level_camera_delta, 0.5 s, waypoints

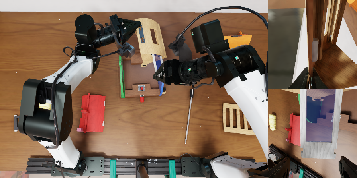R 94 531 220, -58 80 16, 81 56 16, 58. L 12 521 414, 92 -1 40, 0 100 1, 3. Camera 786, 0 95 32, 100 0 0

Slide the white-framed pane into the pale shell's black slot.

R500508482517516501496 L500500500500501499497
